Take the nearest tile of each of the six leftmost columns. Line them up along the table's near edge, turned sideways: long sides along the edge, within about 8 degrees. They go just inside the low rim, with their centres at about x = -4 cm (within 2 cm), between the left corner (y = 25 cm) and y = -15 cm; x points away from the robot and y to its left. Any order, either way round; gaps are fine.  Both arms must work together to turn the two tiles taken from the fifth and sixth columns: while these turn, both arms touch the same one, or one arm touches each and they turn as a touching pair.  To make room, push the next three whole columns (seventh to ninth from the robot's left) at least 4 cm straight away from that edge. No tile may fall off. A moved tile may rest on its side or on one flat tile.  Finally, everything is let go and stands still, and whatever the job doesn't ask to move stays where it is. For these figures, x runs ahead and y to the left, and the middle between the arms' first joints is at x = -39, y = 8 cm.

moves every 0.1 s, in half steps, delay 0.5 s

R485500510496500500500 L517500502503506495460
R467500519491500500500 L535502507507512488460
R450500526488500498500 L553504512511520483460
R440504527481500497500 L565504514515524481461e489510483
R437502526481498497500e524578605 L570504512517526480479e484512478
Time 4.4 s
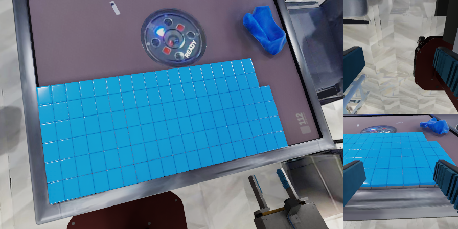C574 R588634243482536592598500519074e609600109 L396635226500600500598500517074e388605185

R437500526481498497500e515580623 L570504512518526478500
R442504519479500493500 L570506512517524480500
R442506512477500497500 L570508514519524481500
R437500512478498500500e441544625 L570508514521524482500
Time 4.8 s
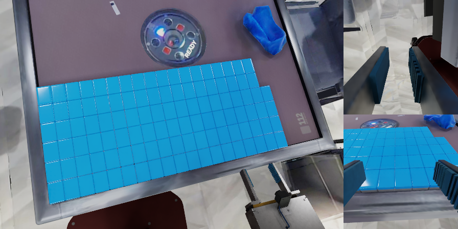C574 R581635247484544588598500518074e609608118 L405635227509599506599490506010e389607183

R440504507477500497500e446530630 L570508512521524482500
R442506503476500494500 L572508513523522483500
R444506500475500496500 L572508513524522483500
R445508494475498496500e441494591 L570510512524522483500
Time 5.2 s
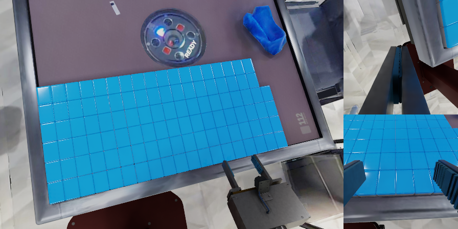C574 R571636251486557581598498518074e607623139 L419636230524596514597478487000e389611179

R443510488475498496500e454488584 L569510511524520483500
R446510487475498496500 L570510512526520484500
R446510483475500496500 L570510514528518485500
R447514477473500495500e454476553 L570512514528516485500
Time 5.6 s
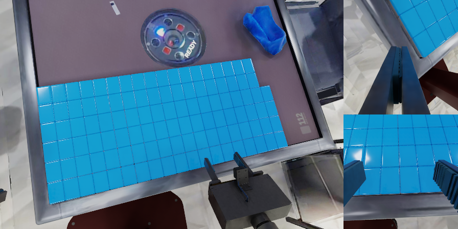C574 R558639252488574567598499519074e591629165 L437638233542587525587469462000e393618171

R448514475472498497500e465476554 L570512512527518487500
R449516473473498495500 L569512511529516488500
R449516473473500495500 L568514513530514486500
R449516469472498497500e465474532 L570516512530514486500
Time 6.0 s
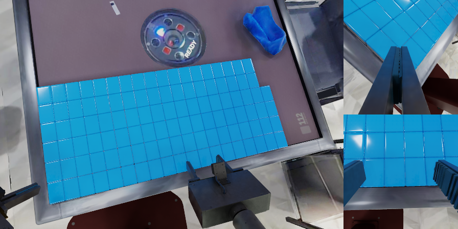C574 R548641250490584553598499520074e580627180 L450640235555577532577468444000e399624164

R448518466472498497500e483474545 L569516511531514489500
R451520465473498495500 L568516513532512490500
R452522463471498494500 L570516514533510488500
R462516473478498495500 L553514510523508490500
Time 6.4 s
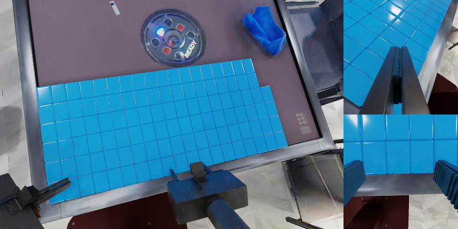C574 R537646244495595531598499520074e569621190 L468642238569560541564478426000e406629153

R470510480483498498500 L536512510517504493500
R481504488493500501500 L517504507511502497500
R493500496
R496500498
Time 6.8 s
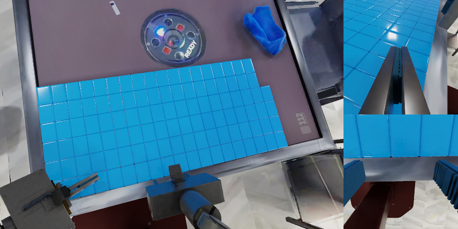C574 R528650238498599513598500521074e564617197 L481645241577545545555491417000e411631146

R496500498 L496502503
R494500499
R496500498
hold
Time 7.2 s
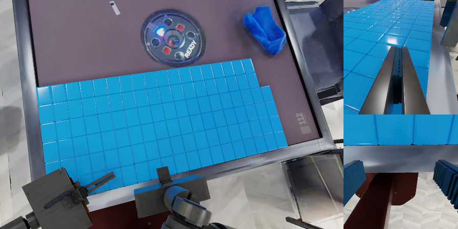C574 R522653233501600499598500522074e563613203 L491648242581535547550500414000e413631144

hold
hold
R498514504
R496528507
R497524510
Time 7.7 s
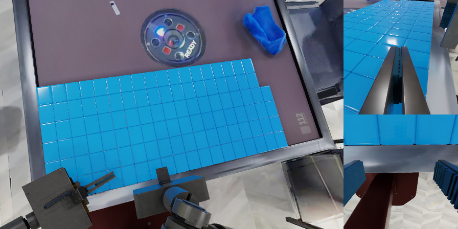C574 R522653233500600500598500522074e563613202 L491647242581534547550500414000e413631144

R499514511e524496528
R496506516e524488540 L508504502
R496502525 L514506503
R492500528 L520508506
R492500532 L526510507
R493500535e512472542 L524508506
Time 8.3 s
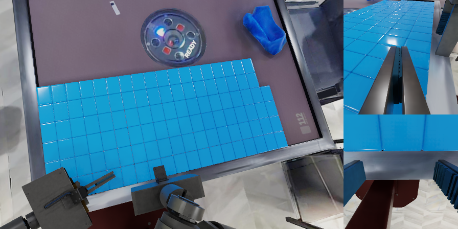C574 R520656234500600500598501522074e563614202 L491647242581534547550500414000e413631144

R491498534e514470546 L520506506
R497500532 L512504504
R494498529 L505502503
R496500516
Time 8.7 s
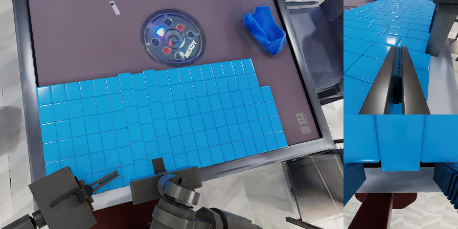C574 R520658239500600499598500522074e567610209 L494649242581534547551499414000e415631145

R498500504e504492509
Re505494507
hold
hold
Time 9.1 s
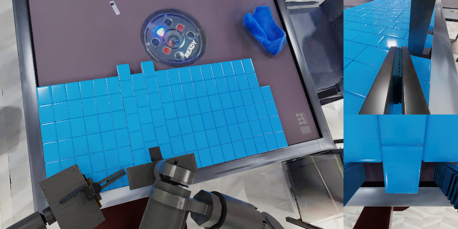C574 R518657246500600499598500522074e568606216 L497651243581534547551499414000e418631146

hold
R509500473500500500485
R518502444500500500485
R519504438498500499495
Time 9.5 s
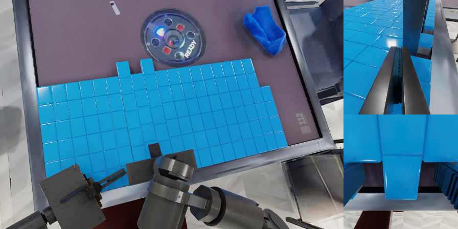C574 R517657247500600499598500522074e568604217 L497651244581534547551499414000e418631146

R516502439e522524484
R508502463500498500469e521508500
R503502490500498500469
R500500504500500500490
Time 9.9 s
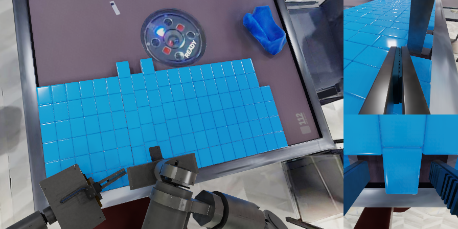C574 R518657243499600500598501522063e569606216 L497651244581534547551499414000e418631146

R499500511
R495500522e507480526
R493500530e507474533
R492498537 Le487500502
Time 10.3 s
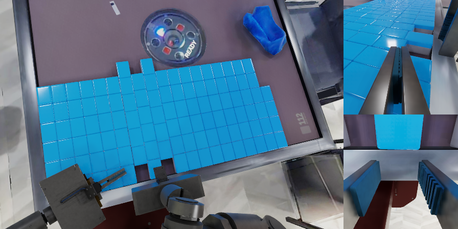C574 R521658233500600499597500522036e573610213 L497651244581534547551499414000e418631146

R489498542 Le487500502
R491500543 L503510499
R492500541 L503518499
R492498532 L502520492
